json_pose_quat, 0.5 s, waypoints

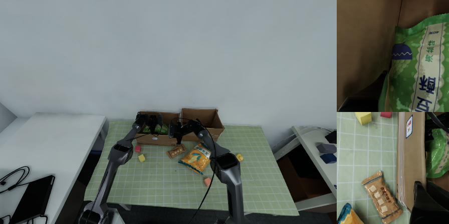R 468 -15 151, 21 50 -84, 97 2 26, 9. L 595 113 64, 36 -30 -88, -93 -18 -32, 99. Camera -45 6 937, 68 2 -73, 6 -100 3
{"right": {"position": [0.468, -0.015, 0.151], "rotation": [0.092, -0.646, -0.710, -0.266], "gripper": 0.009}, "left": {"position": [0.595, 0.113, 0.064], "rotation": [0.006, -0.728, 0.641, -0.245], "gripper": 0.099}}

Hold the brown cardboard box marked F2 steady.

{"right": {"rotation": [0.093, -0.646, -0.710, -0.264], "gripper": 0.036}, "left": {"position": [0.590, 0.114, 0.138], "rotation": [0.003, -0.725, 0.628, -0.283], "gripper": 0.100}}
